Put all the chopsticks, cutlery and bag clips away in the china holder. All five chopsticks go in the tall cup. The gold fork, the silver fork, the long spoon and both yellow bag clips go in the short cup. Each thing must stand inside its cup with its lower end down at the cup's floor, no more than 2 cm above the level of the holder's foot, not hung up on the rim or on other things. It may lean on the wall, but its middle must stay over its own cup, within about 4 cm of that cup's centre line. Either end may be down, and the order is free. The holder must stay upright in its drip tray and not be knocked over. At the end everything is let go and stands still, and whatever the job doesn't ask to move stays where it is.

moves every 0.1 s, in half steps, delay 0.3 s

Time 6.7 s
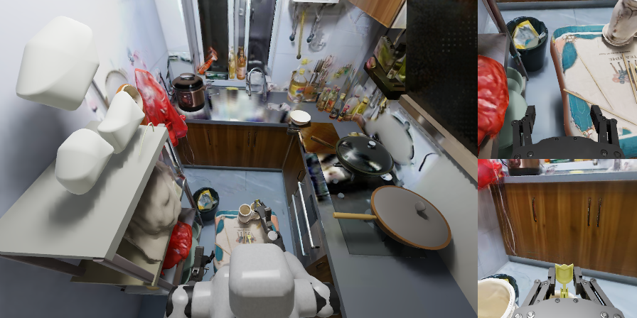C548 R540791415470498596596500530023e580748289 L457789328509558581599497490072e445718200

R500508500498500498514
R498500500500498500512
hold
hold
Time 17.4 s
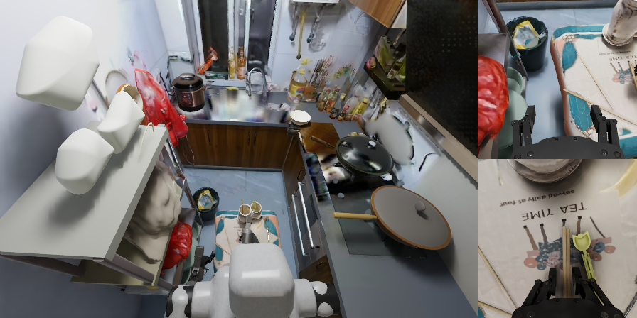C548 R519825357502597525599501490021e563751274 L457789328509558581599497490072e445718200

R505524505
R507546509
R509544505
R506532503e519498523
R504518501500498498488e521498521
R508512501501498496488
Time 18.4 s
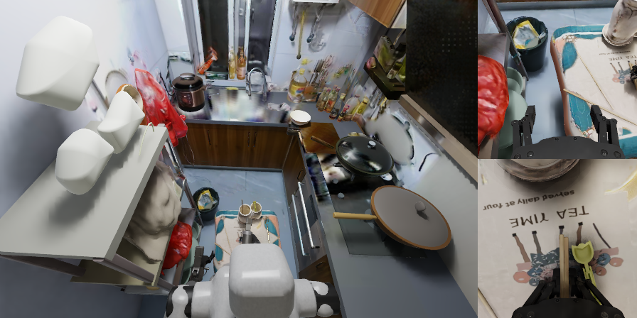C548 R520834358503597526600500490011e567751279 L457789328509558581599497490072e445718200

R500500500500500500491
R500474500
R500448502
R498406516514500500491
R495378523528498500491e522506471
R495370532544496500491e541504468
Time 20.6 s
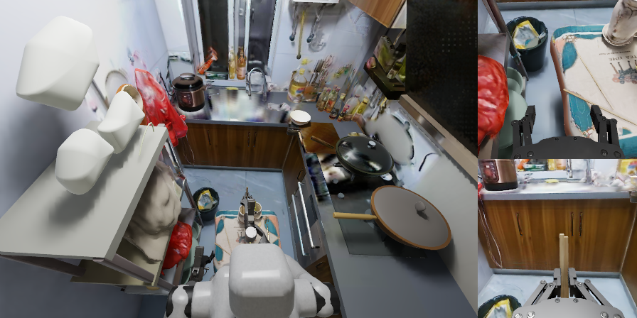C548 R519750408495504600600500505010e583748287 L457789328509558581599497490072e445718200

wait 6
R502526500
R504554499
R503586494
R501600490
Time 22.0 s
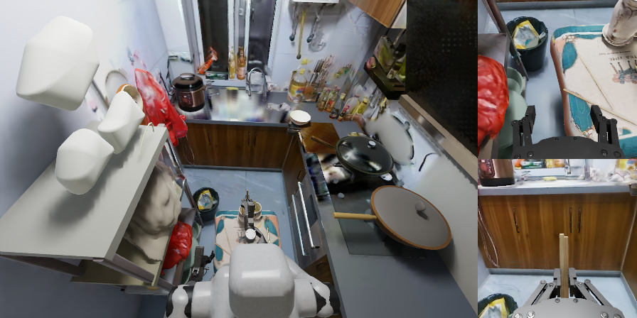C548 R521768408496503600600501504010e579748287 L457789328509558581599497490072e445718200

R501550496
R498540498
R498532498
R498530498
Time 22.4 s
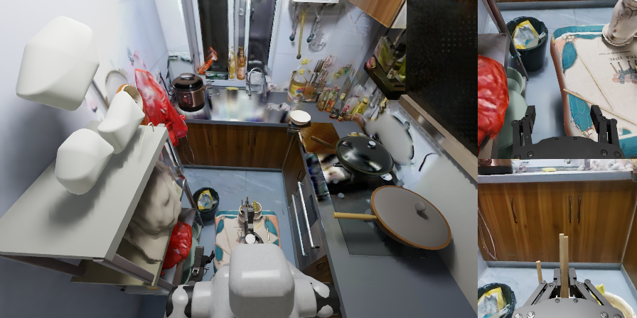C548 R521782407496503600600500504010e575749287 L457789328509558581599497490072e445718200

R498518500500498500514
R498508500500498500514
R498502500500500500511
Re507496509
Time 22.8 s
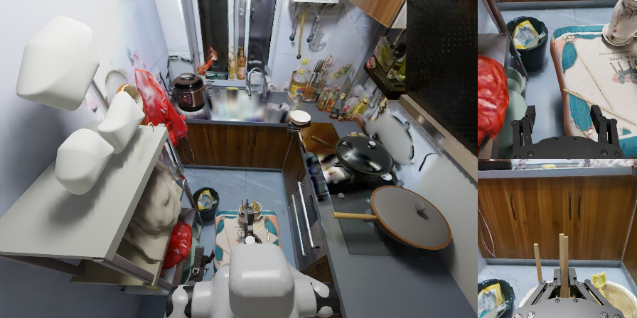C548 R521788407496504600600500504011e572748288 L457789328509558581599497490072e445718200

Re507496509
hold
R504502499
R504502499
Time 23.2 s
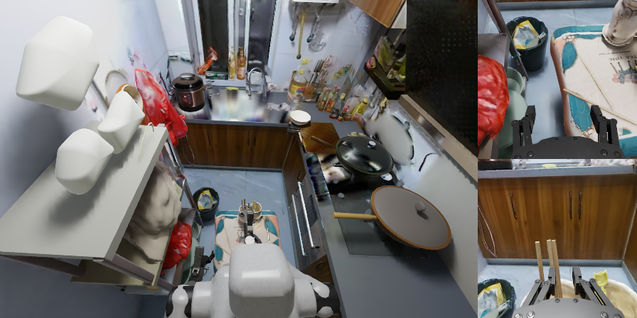C548 R520788407495503600600500504022e572748289 L457789328509558581599497490072e445718200

R504502499
R502504498
R502504498
R502504498
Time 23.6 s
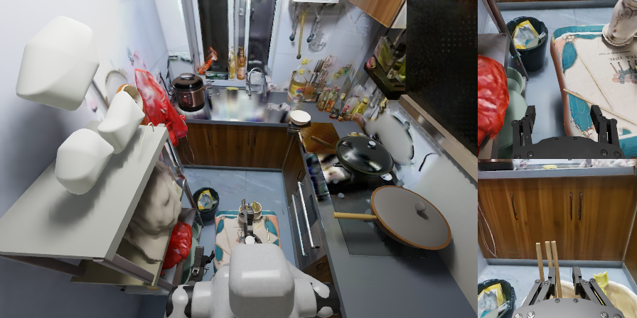C548 R521788407495503600600500505022e574748289 L457789328509558581599497490072e445718200

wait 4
R504494472496500499500
R504484444492500499500
R501488421476496499500
R499492411460494498500
R502502413452496497500
R503512422450496499500
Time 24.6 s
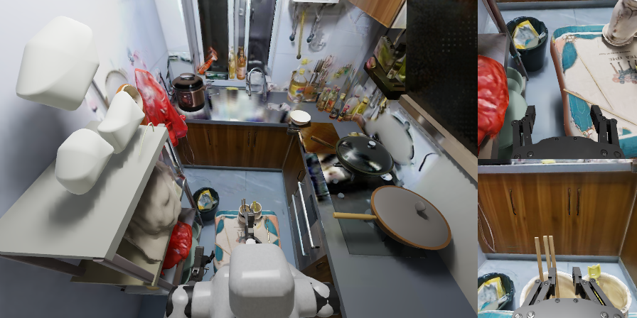C548 R522788397495514599600498505022e581749283 L457789328509558581599497490072e445718200

R506526430450496499510
R509538437450496497510
R510550447448496495512
R511558455448496495508e473508494
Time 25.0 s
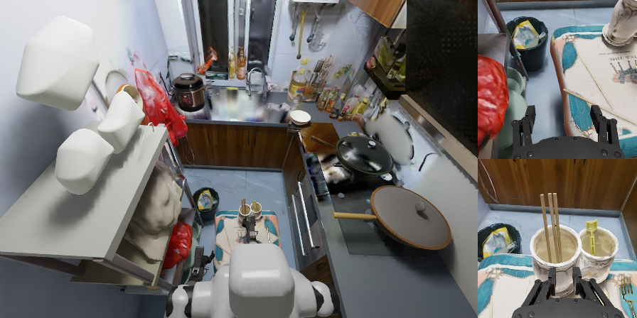C548 R523793380493550586600498509026e589749274 L457789328509558581599497490072e445718200

R507562465450496497505e459510504
R509570469448498497500
R511572481454498495500
R508570489462500497500
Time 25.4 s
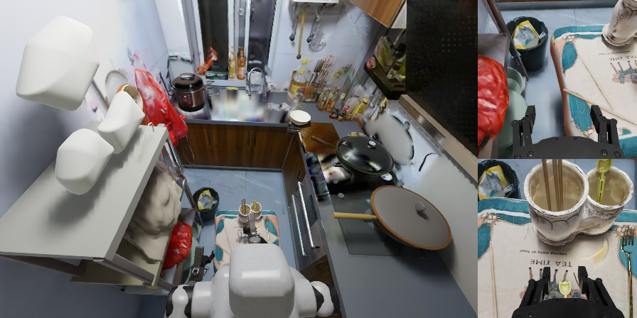C548 R524806368493580559599498515038e586750273 L457789328509558581599497490072e445718200

R507562493476500499500
R502548498490500499500e506494529
R500526500e509494520
R502508500
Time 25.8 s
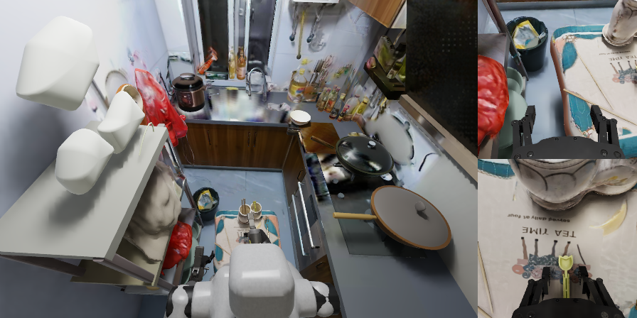C548 R526821364494594535599500516038e580750278 L457789328509558581599497490072e445718200

hold
hold
R505516505
R509534507
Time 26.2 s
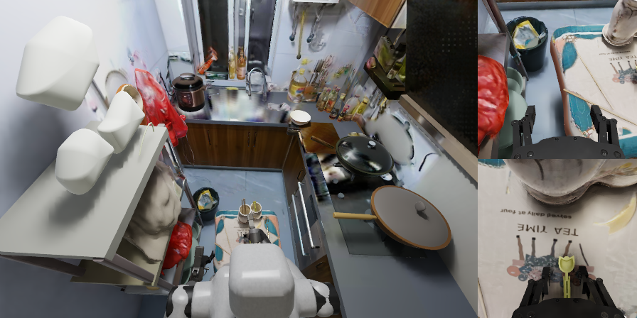C548 R526824364495594534599500516038e581750282 L457789328509558581599497490072e445718200

R509538505
R504530503
R502522500
R500518500
R498512502500500500485
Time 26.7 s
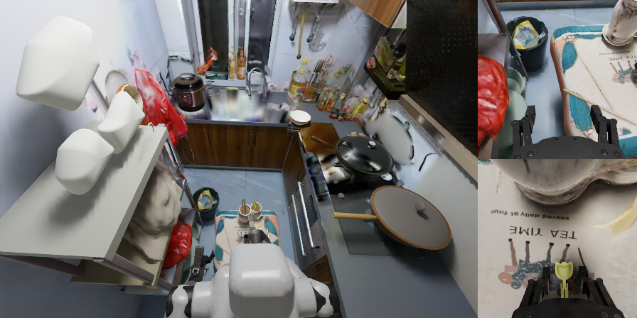C548 R527830365495594534599500516038e581749283 L457789328509558581599497490072e445718200

R498506502500500500485
R496502501500500502467
R496500501500500502474
R498500502500500500477
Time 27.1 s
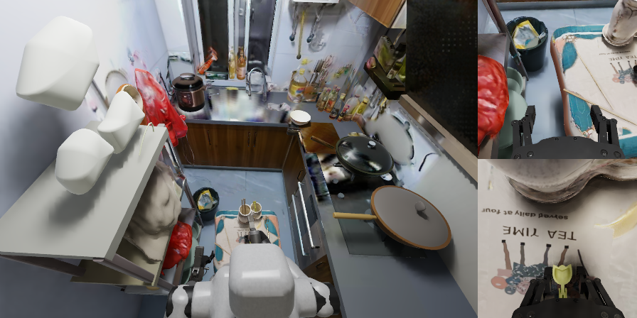C548 R528833365495594534599499516026e581749284 L457789328509558581599497490072e445718200

R498500500500500500477
R498500500500500500477
R500474502
R499450504502500500490
R499414518517500507490
R504394525529498508490e551496471
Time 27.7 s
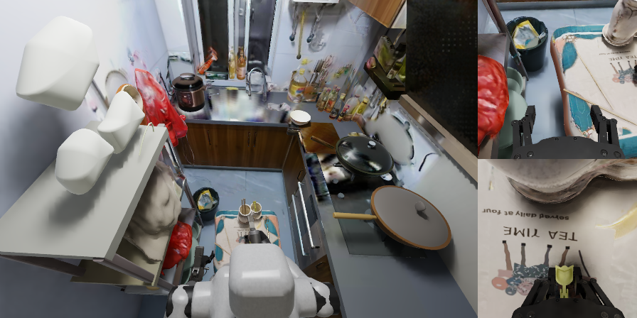C548 R527832365495594533599499516023e581749283 L457789328509558581599497490072e445718200

R507388535541496510490e567490469
R504394539549494513490
R506402543553492514490
R509406548553492512490
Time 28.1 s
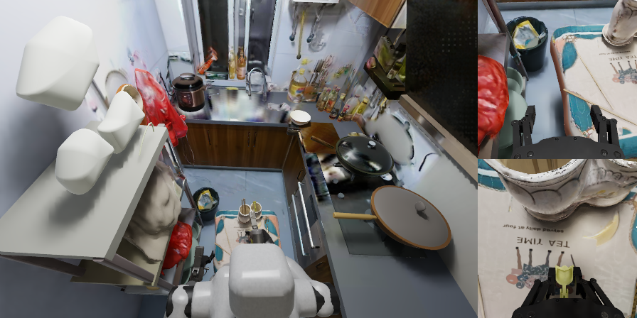C548 R528811371491585551599501517023e590748279 L457789328509558581599497490072e445718200

R511410552551492511490
R512414558551492511490
R515422565551494511490e519490497
R516428569551494511490e506498503
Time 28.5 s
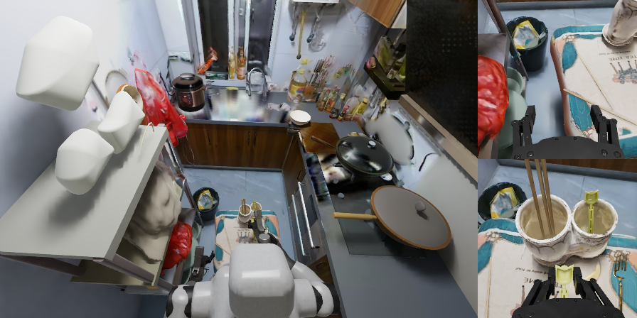C548 R530791382480558579597502523023e601745275 L457789328509558581599497490072e445718200

R521434578549496511490
R524438584549496511490
R522450586539496508490
R522464584528498504490
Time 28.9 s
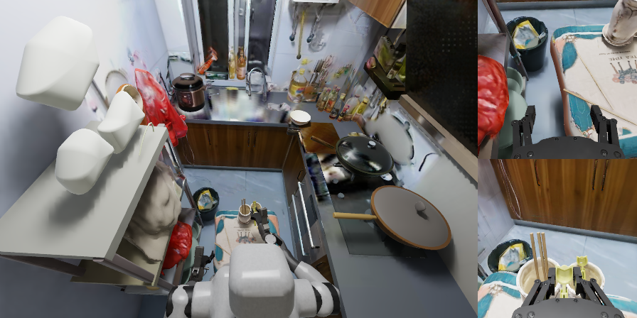C548 R533774397472521594596502528023e604743277 L457789328509558581599497490072e445718200

R516474569516500502490
R512488554
R506494529
R503494510
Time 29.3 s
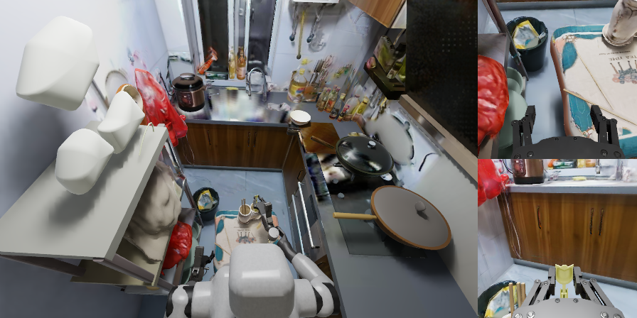C548 R537765413470499595595499530023e601743284 L457789328509558581599497490072e445718200

hold
hold
R500528500
R502558498
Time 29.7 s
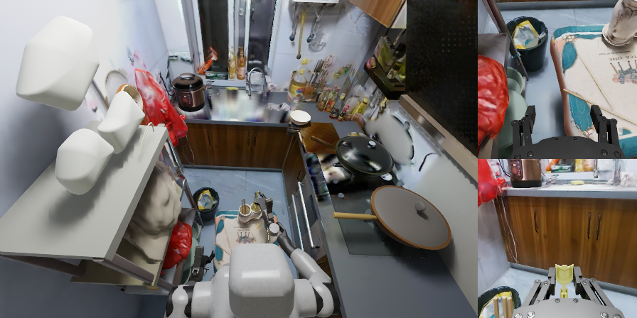C548 R538765416470499595595499530023e598743288 L457789328509558581599497490072e445718200

R505588495
R505598493
R505594495
R505582497
R502558498
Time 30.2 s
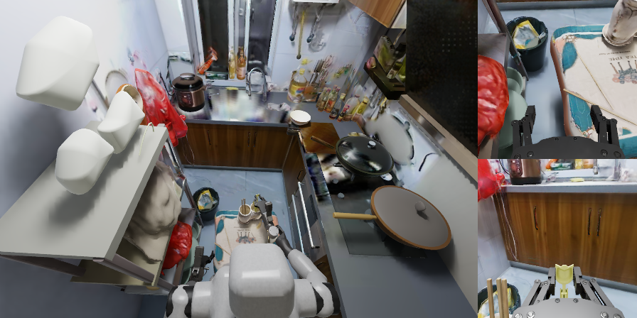C548 R539777416470498595595500530023e594744289 L457789328509558581599497490072e445718200

R502544498
R500532500
R500530500
R500516500500500500514
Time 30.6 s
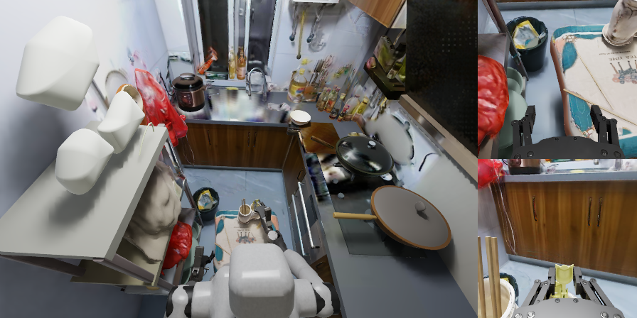C548 R540792415470498595595500530023e585745293 L457789328509558581599497490072e445718200

R500506502500500500514
R498500502500500500512
hold
hold
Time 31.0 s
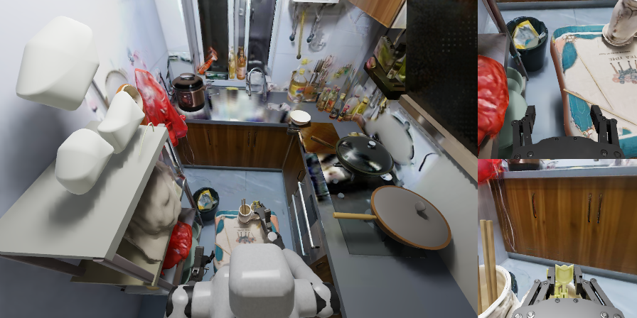C548 R540796415470499595595499530033e581745295 L457789328509558581599497490072e445718200

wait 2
R506498471
R514498443498498500500
R521510410483490490500
R521512394473482480500
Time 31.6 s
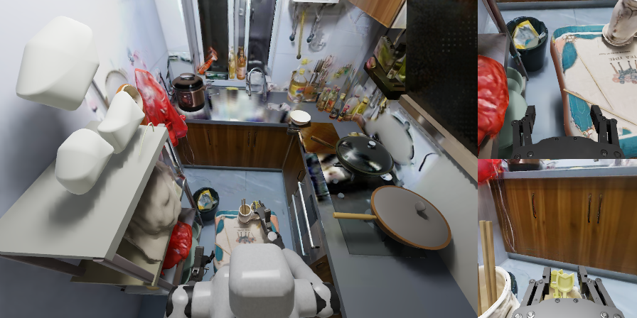C548 R540795413470498595596500530036e586745292 L457789328509558581599497490072e445718200

R517506393469476475500
R510508400463474475500
R512510405463476475500
R510514404463474475500e572446466
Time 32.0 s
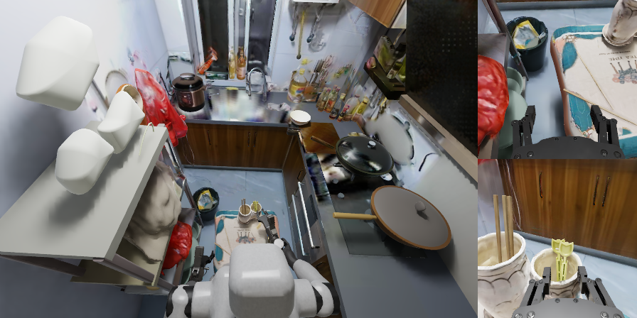C548 R545799394462520590591493540036e605742278 L457789328509558581599497490072e445718200

R510520402461474474500e558448476
R517518410464476473500
R515522411464476473500
R511528411461476474500
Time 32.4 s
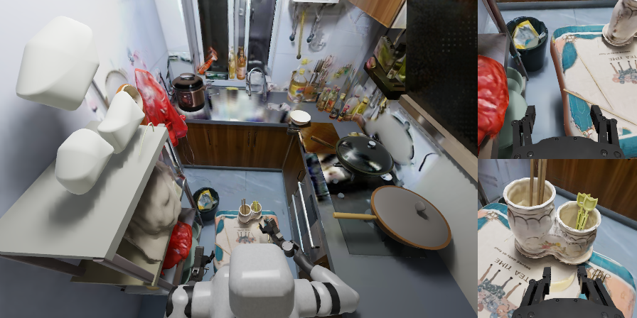C548 R548804374455553572581490558036e622731271 L457789328509558581599497490072e445718200

R512532415461476474500
R514536417464476473500
R511544425471480478500
R509550435478484485500
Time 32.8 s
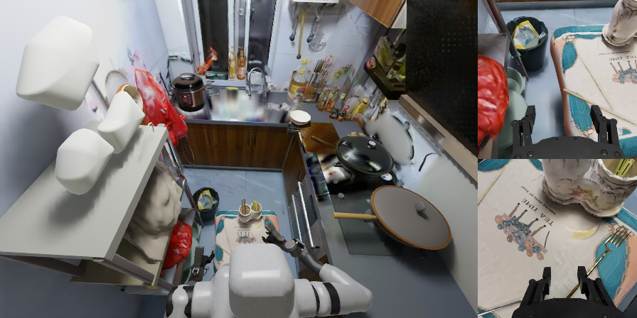C548 R552810357457577548569493572036e628724272 L457789328509558581599497490072e445718200

R509550455485492490500
R503544476493496495500
R499526490
R501508496e495508491
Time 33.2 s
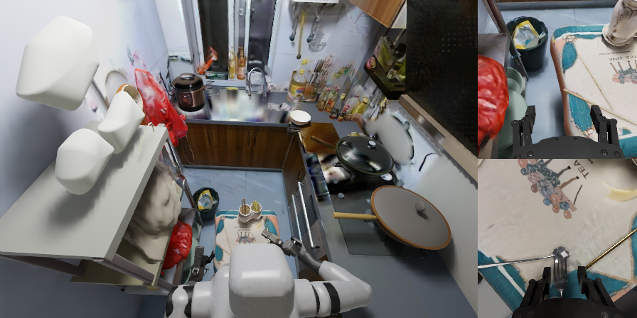C548 R555820341466590526558499581036e628723275 L457789328509558581599497490072e445718200

Re497506492
hold
hold
hold
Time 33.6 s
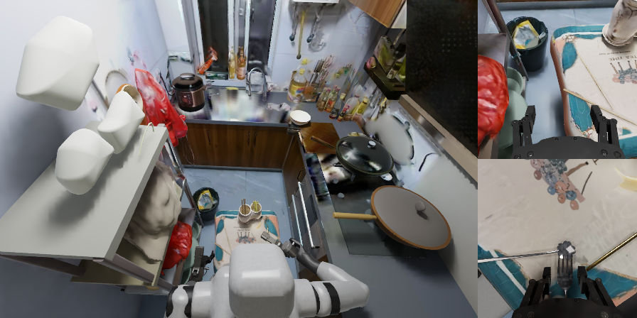C548 R555823340466591524557499582036e627725275 L457789328509558581599497490072e445718200

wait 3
R502520500
R506538501
R507540497500498500500
R504532499
R502524500
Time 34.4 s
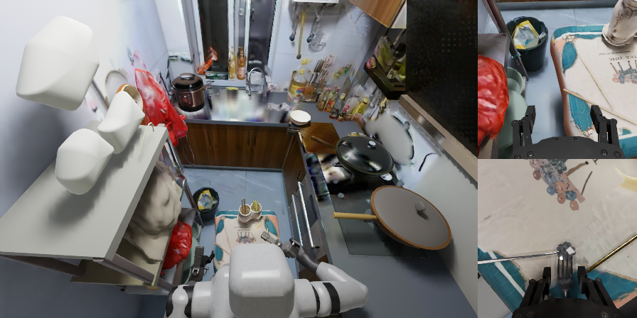C548 R555827340466591524557500582036e626726275 L457789328509558581599497490072e445718200

R502520500
R502512502500500500489
R502508502500500500488
R501504504500500500468
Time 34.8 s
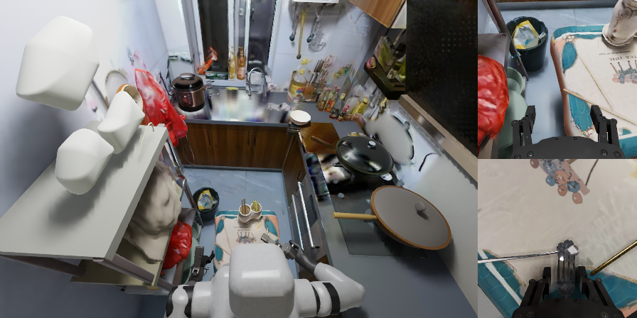C548 R555832340465591524557500582036e624728275 L457789328509558581599497490072e445718200

R500502502500500500473
R500500500500500500476
R500500500500500500476
R502500500500500500476
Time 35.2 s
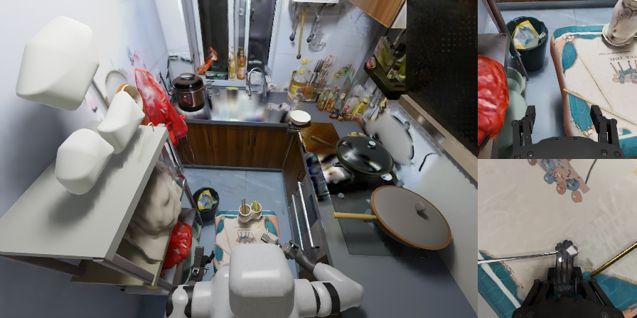C548 R556833341465591524557500582024e624728276 L457789328509558581599497490072e445718200

R500476502
R499454504
R494418525507502507490
R492394539514504512490
R487386559525508522490
R482388566532512529490
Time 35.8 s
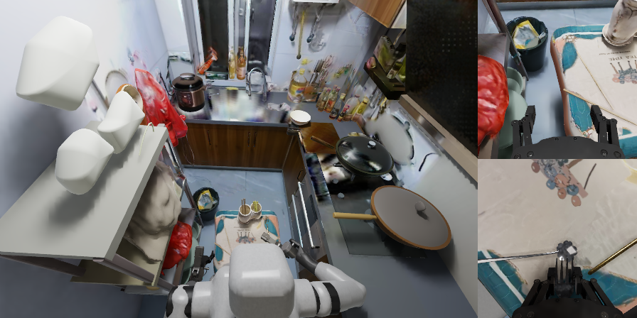C548 R555826341464590524557501582024e626726275 L457789328509558581599497490072e445718200

R483396574536514531490e513486466
R481402578536514533490e500502470
R480408584535516535490
R479410588535516535490
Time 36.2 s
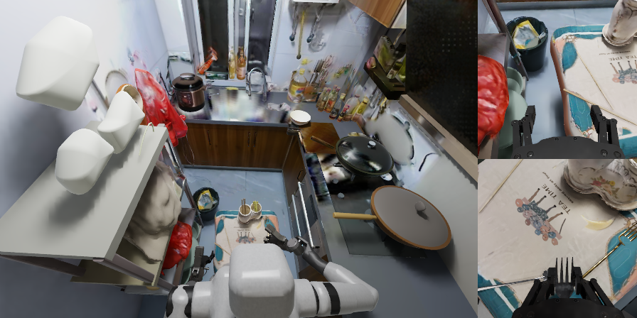C548 R551803354452576543563496578024e631719271 L457789328509558581599497490072e445718200

R478418594535516535490
R476422598535516535490
R475424602538516534490
R475426605538516534490
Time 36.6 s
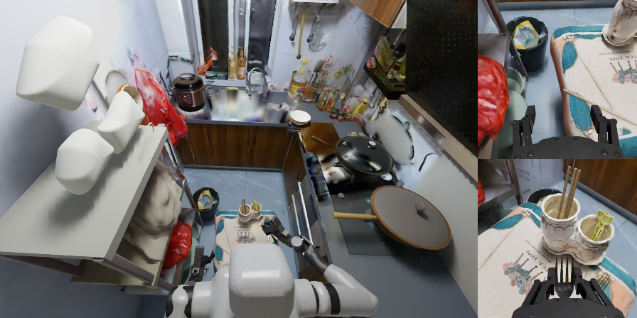C548 R546783371441547565572494569024e629723268 L457789328509558581599497490072e445718200

R475434605534516533490
R473440605532514531490e403560553
R472454597523510522490e413544560
R475464591514508516490
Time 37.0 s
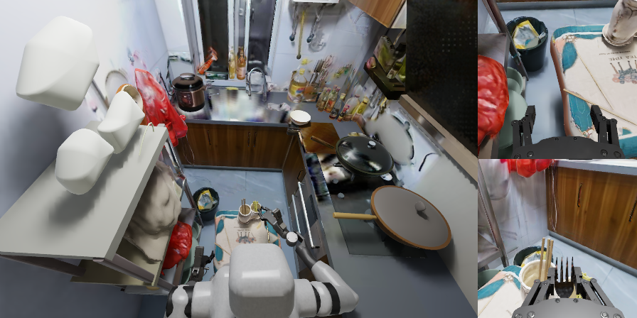C548 R539766395442507581581497558024e615736274 L457789328509558581599497490072e445718200

R482474572507504507490
R482486552
R492496527
R495498507
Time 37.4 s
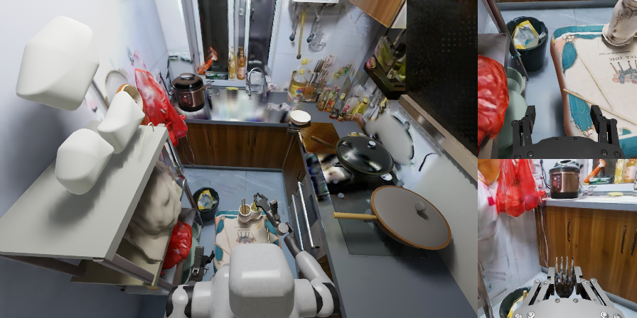C548 R533758412446490584584500554024e601743285 L457789328509558581599497490072e445718200

hold
hold
hold
R500528498
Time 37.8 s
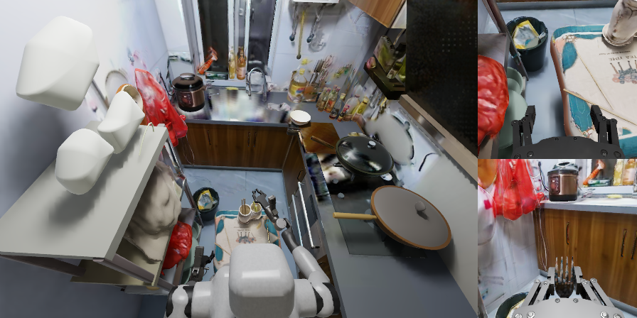C548 R532757415446490584584500554024e597743289 L457789328509558581599497490072e445718200

R501556496
R499584492
R499594492
R501590492
R503578494
R502556498
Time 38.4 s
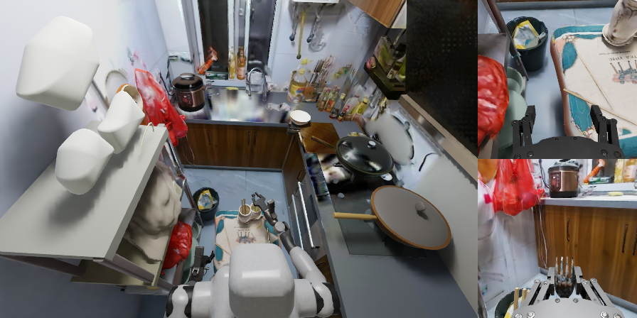C548 R532771414446489584584500554024e592744291 L457789328509558581599497490072e445718200

R502540502
R502528502
R502526502
R502516502500502502514
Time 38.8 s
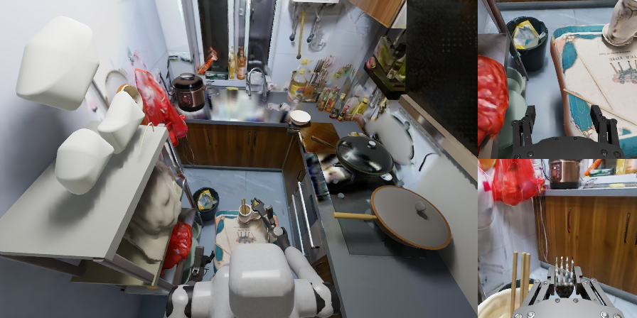C548 R532784413446490584584500554024e585744295 L457789328509558581599497490072e445718200

R504506503500502502514
R504500503502500500512
R504498503
R502498502
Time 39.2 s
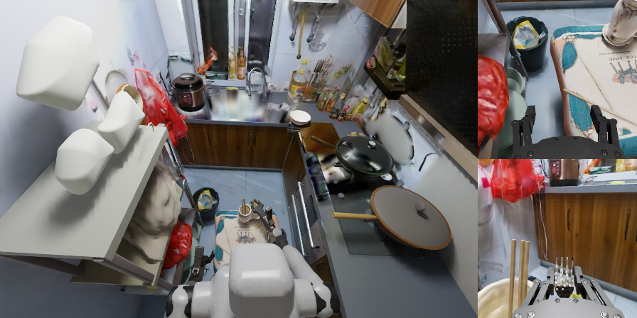C548 R532787413446490584584500554034e581744298 L457789328509558581599497490072e445718200

hold
hold
hold
hold
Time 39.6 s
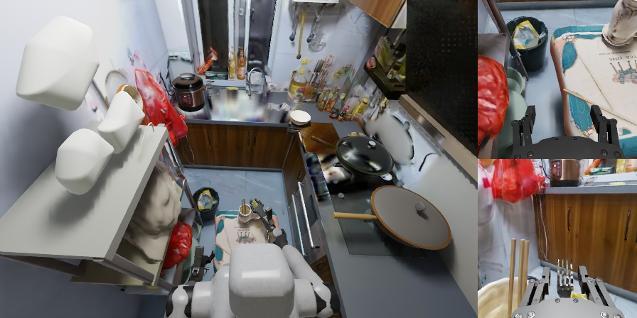C548 R532787413446490584584499554037e583744295 L457789328509558581599497490072e445718200

hold
R514498472498502502500
R528500443496504501500
R533516412478512497500
R526522401464522499500
R515516397458526500500
R509518406456528500500
R508516416456528500492
